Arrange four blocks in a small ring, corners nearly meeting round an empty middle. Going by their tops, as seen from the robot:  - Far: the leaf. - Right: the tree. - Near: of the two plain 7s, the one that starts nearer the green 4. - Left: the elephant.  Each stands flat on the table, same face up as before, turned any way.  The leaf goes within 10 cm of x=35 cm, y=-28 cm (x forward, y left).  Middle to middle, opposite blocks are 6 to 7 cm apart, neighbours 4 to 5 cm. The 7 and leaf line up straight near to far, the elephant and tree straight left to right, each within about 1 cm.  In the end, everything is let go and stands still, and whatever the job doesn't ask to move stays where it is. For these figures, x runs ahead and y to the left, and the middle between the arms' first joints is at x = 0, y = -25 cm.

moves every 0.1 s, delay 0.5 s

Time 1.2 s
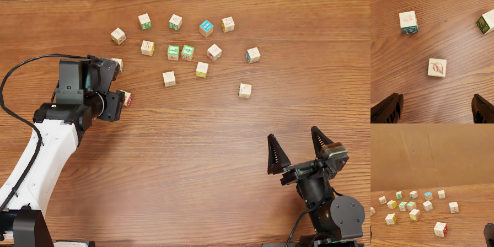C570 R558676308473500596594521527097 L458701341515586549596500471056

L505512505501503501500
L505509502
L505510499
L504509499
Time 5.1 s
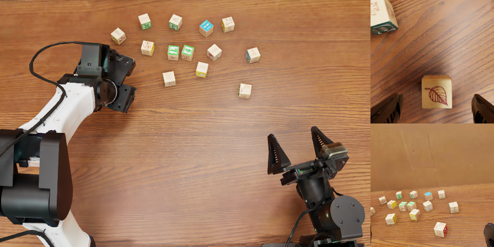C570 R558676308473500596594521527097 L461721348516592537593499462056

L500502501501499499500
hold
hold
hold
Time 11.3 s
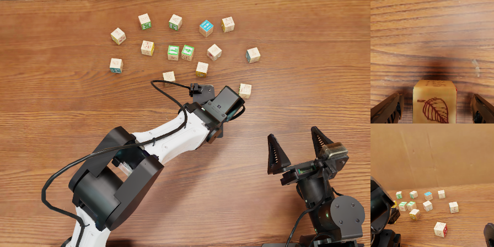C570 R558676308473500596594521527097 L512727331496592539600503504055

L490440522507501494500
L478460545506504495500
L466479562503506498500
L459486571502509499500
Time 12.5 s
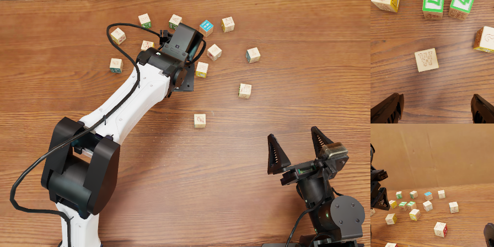C570 R558676308473500596594521527097 L491705360500591542600502496055

L482508532501510498500
L488518517499508498500
L493523510498506498500
L497515506500504497500
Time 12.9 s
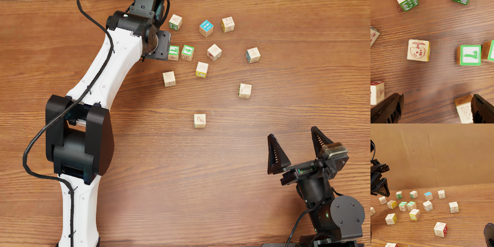C570 R558676308473500596594521527097 L478705378503592540599502487055

L498508504501503497500
L500503502501503497500
L503501500500503497500
L502498500500503497500
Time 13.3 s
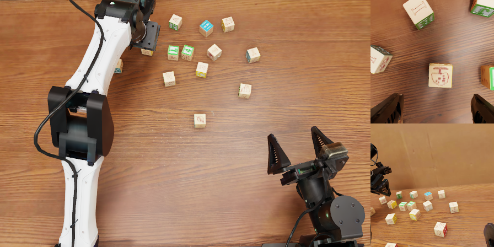C570 R558676308473500596594521527097 L474712385505592538598503480055

L501498500500502498500
L499498501
L499498501
L498498501
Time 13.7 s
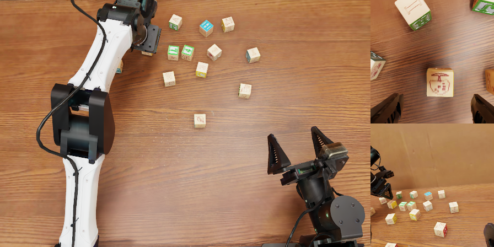C570 R558676308473500596594521527097 L474714386506592539598502479055

L498498501
L498498501
L498498501
L498498501
L499498501
L501498501
L500498501
L499498501
L499498501
L499498501
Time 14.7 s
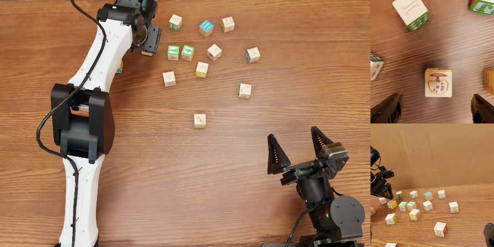C570 R558676308473500596594521527097 L475714386508592539597501478055

L499498501
L499498501
L499498501
L499498501
L499498501
L499498501
L498498501
L498498501
L498498501
L498498501
L496503508501499499500
L494507514502498499500
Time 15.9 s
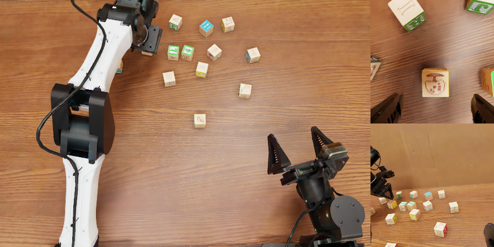C570 R558676308473500596594521527097 L475714386509592538597500476055

L494522510501498500500
L495534502498498500500
L497534496497498501500
L498532494496499501500
L498524496497499501500
L498516497
L501512497
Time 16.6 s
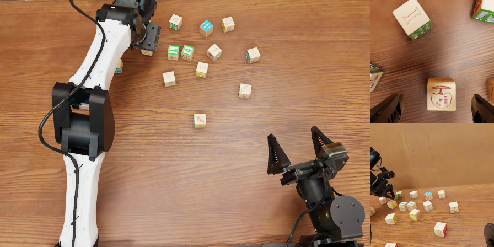C570 R558676308473500596594521527097 L474718390509591541597500478055

L504511496499500500500
L503511496
L503510495
L502507496
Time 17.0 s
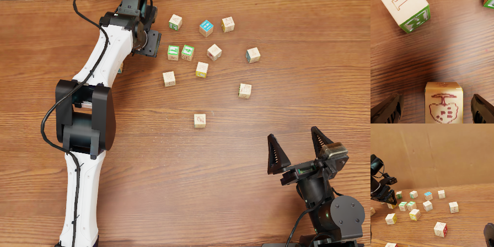C570 R558676308473500596594521527097 L474724389509591539597500478055

L502506497
L502506496
L502506496
L502506496
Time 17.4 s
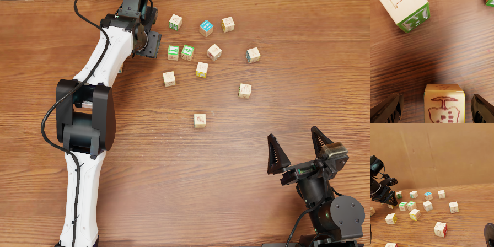C570 R558676308473500596594521527097 L474725389509591540597500478055

L502506497
L503506497
L502505497
L501505497
L501505498
L501503498
L501503499
L501503498
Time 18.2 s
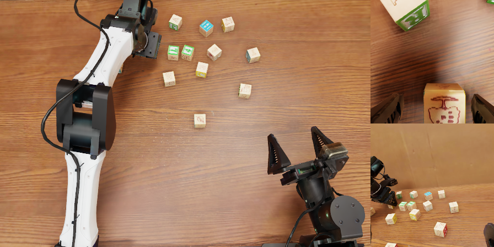C570 R558676308473500596594521527097 L474726389509591539597500478055

L502503499
L502503498
L501503499
L501503499
L501503498
L502503499
L502503498
L501503499
L501503499
L501503499
L501503499499500500462
L501503499499500500462
L501503499500500500482
L501503499499500500489
L501503498499499501489
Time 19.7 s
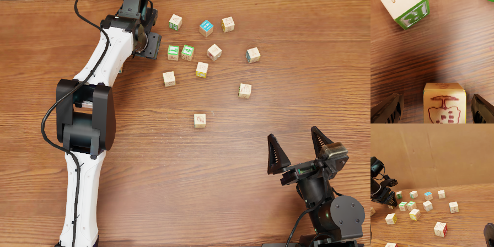C570 R558676308473500596594521527097 L474726388509592539597500478055

L501503498499499501489
L501480505503499500490
L502458511507499499490
L502449511508499499490
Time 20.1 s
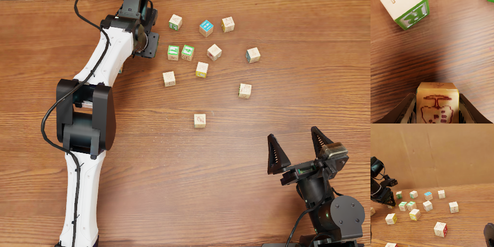C570 R558676308473500596594521527097 L474726389509591539597500478030

L502442511508499499490
L502435503506498499490
L504426501506498499490
L511433483505496499490
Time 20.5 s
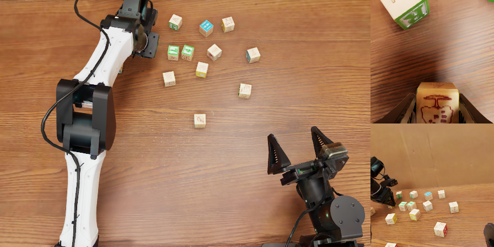C570 R558676308473500596594521527097 L474725388509592538597500478030

L520441467506495499490
L533457446504494499490
L543469437504493500490
L546477436504490500490
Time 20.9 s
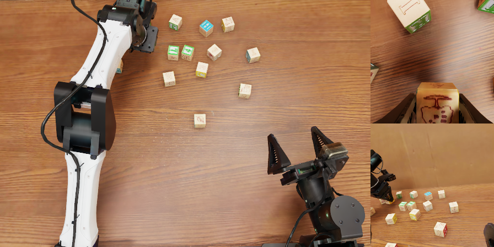C570 R558676308473500596594521527097 L474717387508593536598500478030

L543480438505488499490
L540480441506486499490
L538479442506485499490
L537479443506485499490
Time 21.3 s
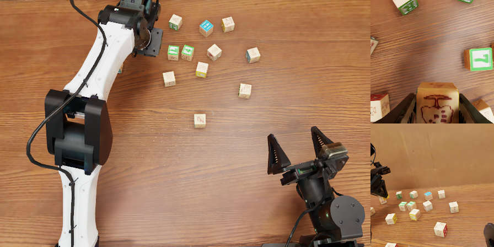C570 R558676308473500596594521527097 L482707372508593537598499481030

L536480443505485499490
L531483449505486499490
L527485453505487499490
L521499463505488500490
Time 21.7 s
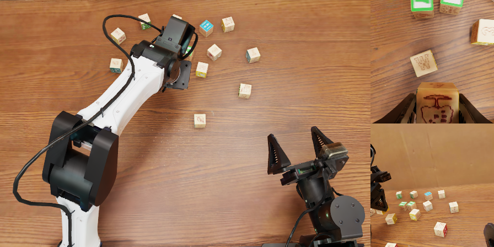C570 R558676308473500596594521527097 L498707350504593536599500487030

L518513470504489501490
L511516482504491500490
L507518491504493500490
L501516496503495501490
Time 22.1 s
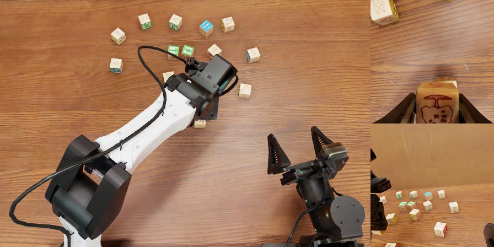C570 R558676308473500596594521527097 L512707331501593536600501494030

L498512498502496502490
L499506499502498502490
L500502500503498502490
L499502499503499502490
